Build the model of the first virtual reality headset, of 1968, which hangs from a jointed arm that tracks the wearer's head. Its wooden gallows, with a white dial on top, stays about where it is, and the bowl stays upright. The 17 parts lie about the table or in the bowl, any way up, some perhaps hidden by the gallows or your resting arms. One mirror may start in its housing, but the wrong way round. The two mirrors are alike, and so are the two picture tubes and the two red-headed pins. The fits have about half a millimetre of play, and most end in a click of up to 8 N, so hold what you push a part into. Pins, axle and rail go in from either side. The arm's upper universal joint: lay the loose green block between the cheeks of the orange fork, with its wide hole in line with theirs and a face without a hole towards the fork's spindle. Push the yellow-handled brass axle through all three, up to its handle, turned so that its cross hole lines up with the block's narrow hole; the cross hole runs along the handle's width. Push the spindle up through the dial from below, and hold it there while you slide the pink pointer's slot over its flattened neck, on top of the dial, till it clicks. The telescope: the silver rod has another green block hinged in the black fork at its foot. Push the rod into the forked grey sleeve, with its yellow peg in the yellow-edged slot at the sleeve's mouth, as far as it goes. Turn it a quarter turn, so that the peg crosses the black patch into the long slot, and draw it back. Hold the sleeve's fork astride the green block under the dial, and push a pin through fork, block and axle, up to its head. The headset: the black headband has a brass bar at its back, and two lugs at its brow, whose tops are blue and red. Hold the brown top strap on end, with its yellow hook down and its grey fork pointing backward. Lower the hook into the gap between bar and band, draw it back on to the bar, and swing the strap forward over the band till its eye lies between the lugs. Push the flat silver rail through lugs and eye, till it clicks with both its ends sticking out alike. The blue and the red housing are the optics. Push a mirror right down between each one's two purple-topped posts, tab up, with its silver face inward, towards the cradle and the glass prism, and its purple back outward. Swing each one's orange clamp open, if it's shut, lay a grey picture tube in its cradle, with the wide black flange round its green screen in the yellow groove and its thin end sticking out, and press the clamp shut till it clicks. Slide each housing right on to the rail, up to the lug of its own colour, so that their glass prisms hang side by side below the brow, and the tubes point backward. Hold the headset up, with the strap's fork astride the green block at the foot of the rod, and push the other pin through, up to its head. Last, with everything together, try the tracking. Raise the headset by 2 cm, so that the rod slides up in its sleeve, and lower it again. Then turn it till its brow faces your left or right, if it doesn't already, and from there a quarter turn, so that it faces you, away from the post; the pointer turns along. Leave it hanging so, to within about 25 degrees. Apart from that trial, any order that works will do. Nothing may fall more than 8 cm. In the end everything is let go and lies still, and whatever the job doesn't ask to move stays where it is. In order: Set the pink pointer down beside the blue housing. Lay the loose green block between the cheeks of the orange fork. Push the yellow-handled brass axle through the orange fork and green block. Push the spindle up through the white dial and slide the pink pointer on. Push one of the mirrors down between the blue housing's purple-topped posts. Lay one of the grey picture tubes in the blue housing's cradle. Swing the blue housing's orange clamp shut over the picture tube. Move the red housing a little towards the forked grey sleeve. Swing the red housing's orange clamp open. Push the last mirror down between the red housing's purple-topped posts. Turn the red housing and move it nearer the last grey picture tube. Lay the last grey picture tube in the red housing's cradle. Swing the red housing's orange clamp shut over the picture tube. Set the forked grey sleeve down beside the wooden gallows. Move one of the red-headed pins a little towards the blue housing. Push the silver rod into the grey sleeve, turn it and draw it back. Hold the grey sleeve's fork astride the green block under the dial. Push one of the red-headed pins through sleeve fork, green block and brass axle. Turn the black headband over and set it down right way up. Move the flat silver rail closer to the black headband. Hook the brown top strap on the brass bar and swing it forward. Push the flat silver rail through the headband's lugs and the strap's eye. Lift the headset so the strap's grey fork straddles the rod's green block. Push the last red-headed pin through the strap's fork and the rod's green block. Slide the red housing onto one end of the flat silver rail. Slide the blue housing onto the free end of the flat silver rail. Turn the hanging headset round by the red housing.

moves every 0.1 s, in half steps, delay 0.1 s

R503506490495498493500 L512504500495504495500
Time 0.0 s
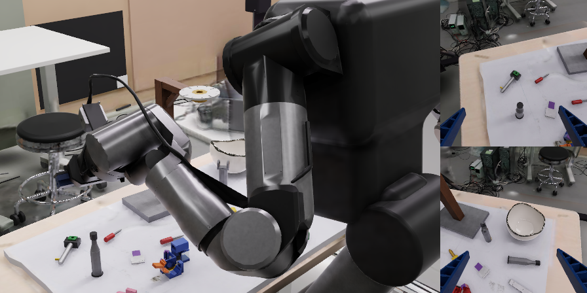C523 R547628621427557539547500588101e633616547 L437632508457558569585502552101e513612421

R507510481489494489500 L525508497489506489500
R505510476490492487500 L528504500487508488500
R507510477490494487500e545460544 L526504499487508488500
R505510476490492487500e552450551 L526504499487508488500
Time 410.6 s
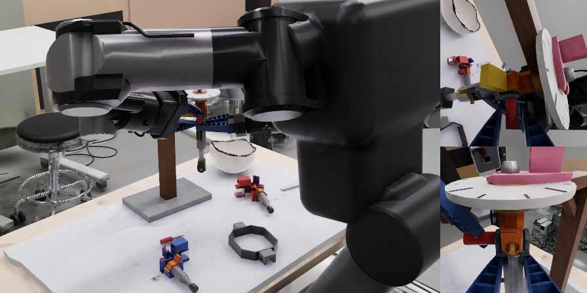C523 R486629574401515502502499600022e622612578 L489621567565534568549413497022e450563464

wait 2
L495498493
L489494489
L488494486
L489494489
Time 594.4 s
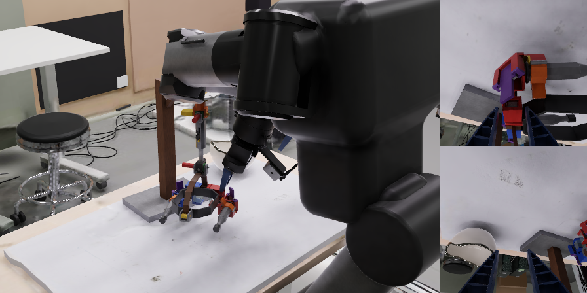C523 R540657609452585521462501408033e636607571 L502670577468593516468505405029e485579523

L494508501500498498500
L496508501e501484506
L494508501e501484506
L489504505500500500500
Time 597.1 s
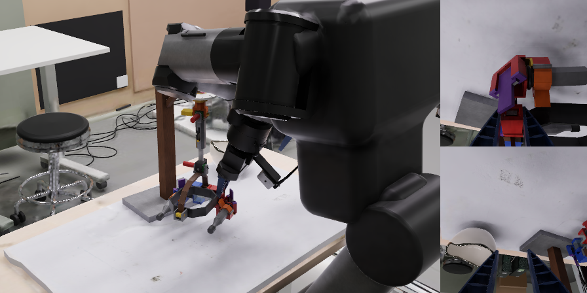C523 R540657609452585521462501408033e636607571 L500674576470593521456506410022e482576522

L499502490501522504490
L499502490502522502490
L499502492502524502490
L497502492501522504490
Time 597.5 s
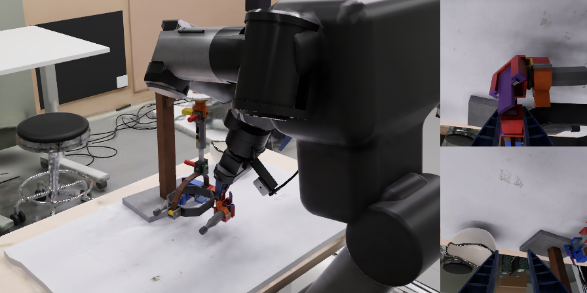C523 R540657609452585521462501408033e636607571 L500675575472592526444506418022e479575521

L499502490502522502490e477510479
L499500490500524502490e471514472
L500502488500522500490
L503502494500512498490
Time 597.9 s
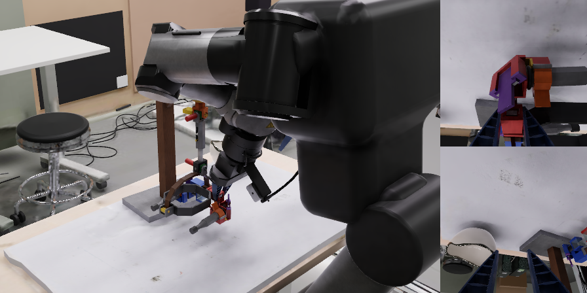C523 R540657609452585521462501408033e636607571 L499675573476592532429506430022e475576517

L499502496
hold
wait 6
L501500492500516500490
L500500488500532502490
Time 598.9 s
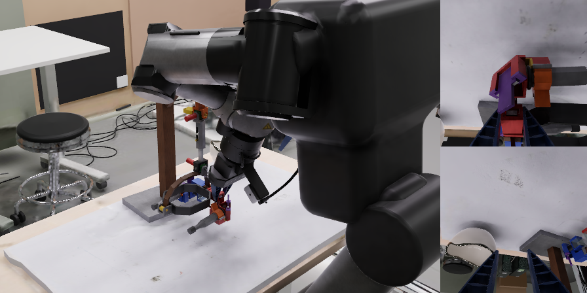C523 R540657609452585521462501408033e636607571 L500675572479592533425506434022e472575515

L494500483500536502490
L494500485500536500490e463502459
L492500485500536500490e462506453
L492500487502534498490
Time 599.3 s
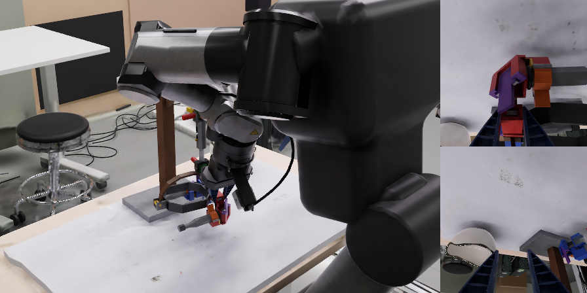C523 R540657609452585521462501408033e636607571 L499675569486592537411505454022e467573510

L494500487500536500490
L488500484500536502490
L488500486500536500490e473496458
L485500488500536500490e474502454
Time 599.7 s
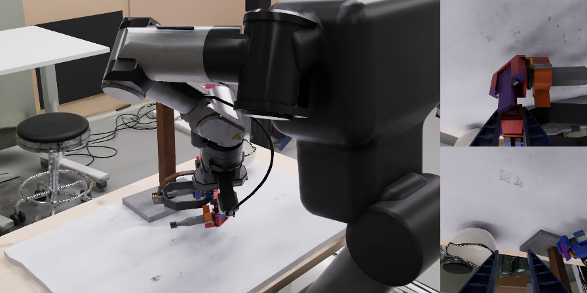C523 R540657609452585521462501408033e636607571 L497675566498592540401505485022e461570502

L487500490500532498490
L485500490500534500490
L479500489498536502490
L477500491498534502490e492480487
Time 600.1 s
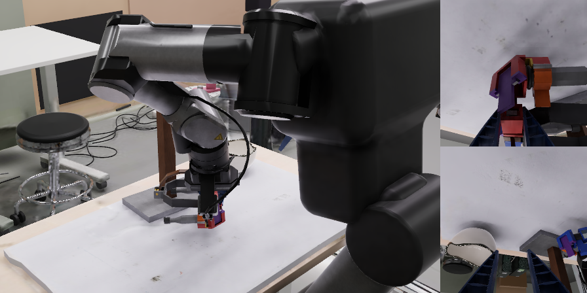C523 R540657609452585521462501408033e636607571 L496675564511592539401507511022e458567497

L475500493498534504490e493484491
L479500493498530502490
L484500496498518502490
L484500498498518502490
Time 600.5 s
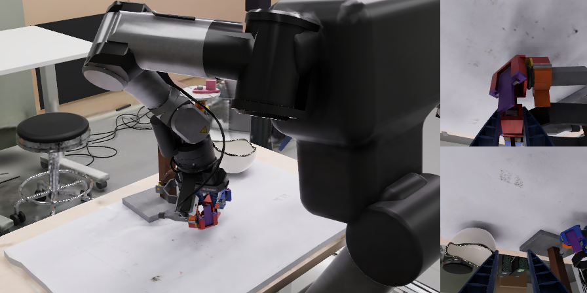C523 R540657609452585521462501408033e636607571 L493675562517592534405506532022e457562497

L486500498498526502490e503490506
L480500497498522504490e497504494
L484500498498516502490
L488500500498516502490
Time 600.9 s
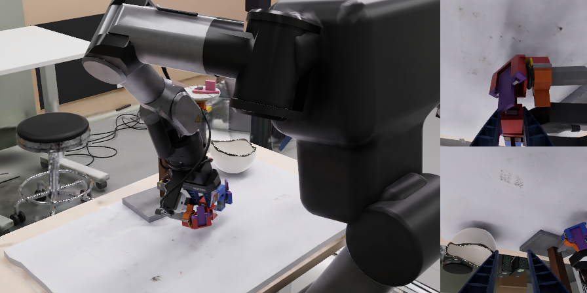C523 R540657609452585521462501408033e636607571 L491674562522593530412506547022e458561498

L488500500498518502490
L490500499498514500490e488536470
L490500501498512500490e488542468
L490500501500516500490
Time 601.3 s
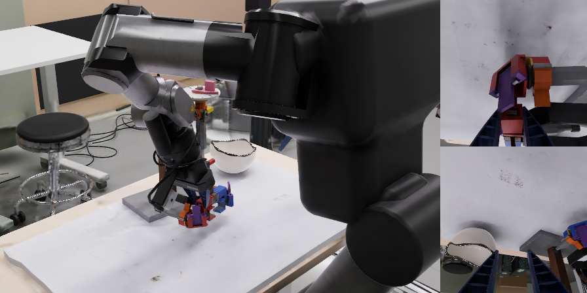C523 R540657609452585521462501408033e636607571 L489674561525594525420505559022e456565495

L490500501498518500490
L488500500498514502490
L490500503500514502490
L492500503500518500490e502522496
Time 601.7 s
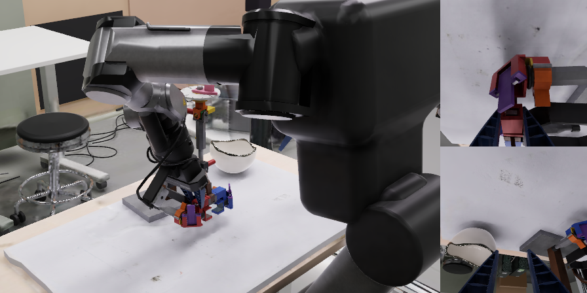C523 R540657609452585521462501408033e636607571 L487674561527594521428505569022e456569493

L490500503498518500490e504524499
L492500503498516500490
L496500503500508502490
hold
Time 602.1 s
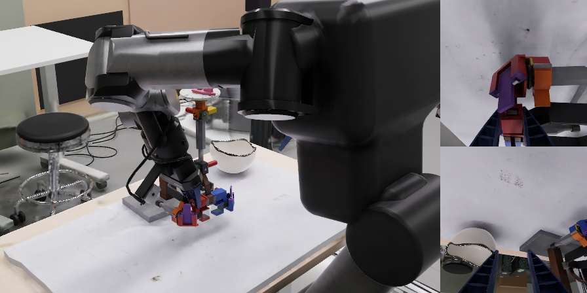C523 R540657609452585521462501408033e636607571 L485674562529594518436506576022e457572493

hold
hold
hold
L498500500500502500514
L500500500498500500512
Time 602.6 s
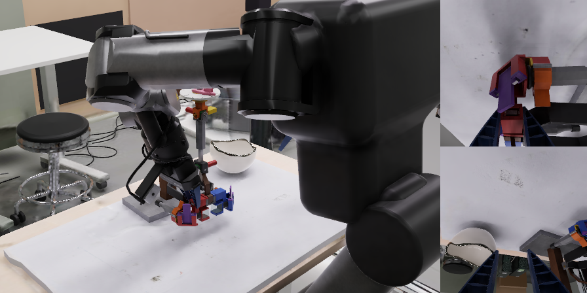C523 R540657609452585521462501408033e636607571 L485674562529594518436505577022e457572494

L500500500500498500509
hold
hold
hold
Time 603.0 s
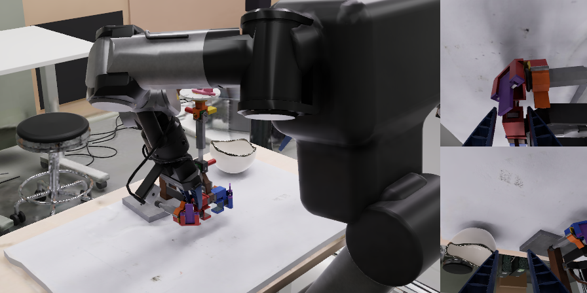C523 R540657609452585521462501408033e636607571 L486674561529594518436505577033e456571493

L494484497
L491470495
L486462496
L489464495
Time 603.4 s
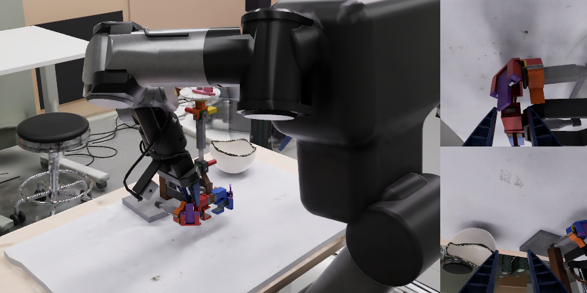C523 R540657609452585521462501408033e636607571 L484670560529594517436506577033e455568491

L475462477
L465460461
L470472470
L487484488e495504477
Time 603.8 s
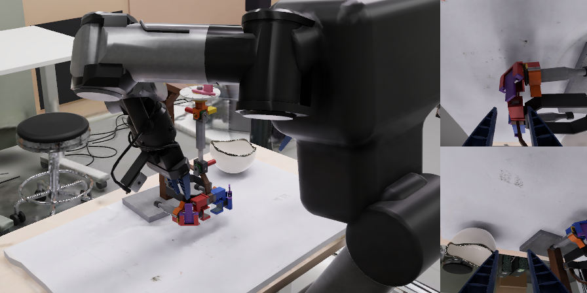C523 R540657609452585521462501408033e636607571 L478663554528594517436505576033e453564485

L497490494e498510486
L495494493
L495496493
L497496494
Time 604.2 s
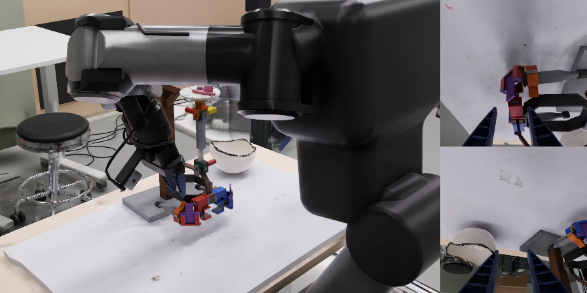C523 R540657609452585521462501408033e636607571 L476662553528594518436505577033e452564482

L497496494
L497496494
L497494494
L497494492
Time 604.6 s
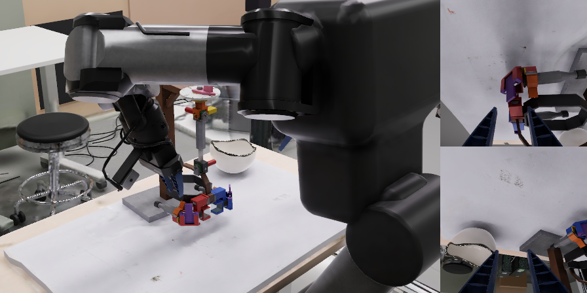C523 R540657609452585521462501408033e636607571 L475661552528594517436505577033e451564481

L497494494e498510488
L497496494e500512488
L497496496
L497496494
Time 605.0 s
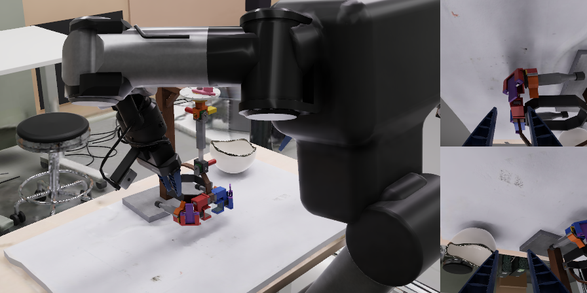C523 R540657609452585521462501408033e636607571 L474660551529594517436505577033e451564478

L499496496
hold
hold
hold
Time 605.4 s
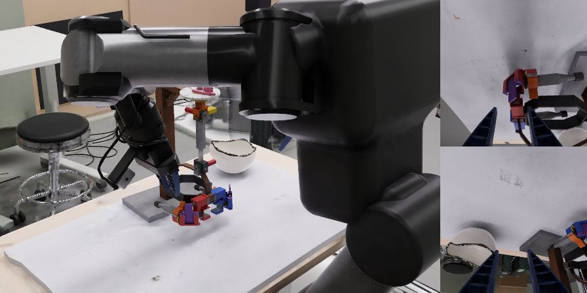C523 R540657609452585521462501408033e636607571 L474660550528594517436505577033e451564478

hold
hold
hold
hold
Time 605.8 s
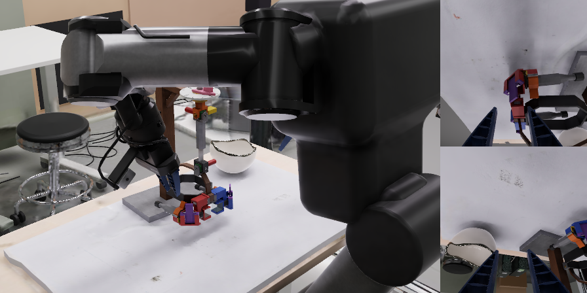C523 R540657609452585521462501408033e636607571 L474659550529594518436505577033e451564477

hold
hold
hold
hold
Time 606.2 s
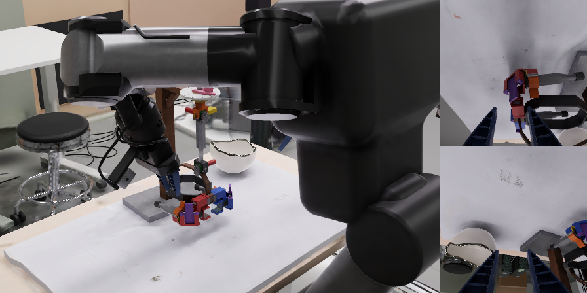C523 R540657609452585521462501408033e636607571 L474659550529594518436505577033e451564477

hold
hold
hold
hold
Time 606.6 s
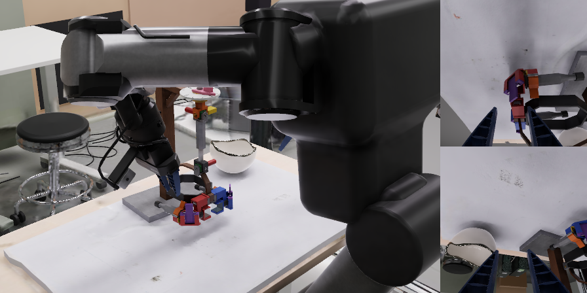C523 R540657609452585521462501408033e636607571 L474659550529594518436505577033e451564477

done
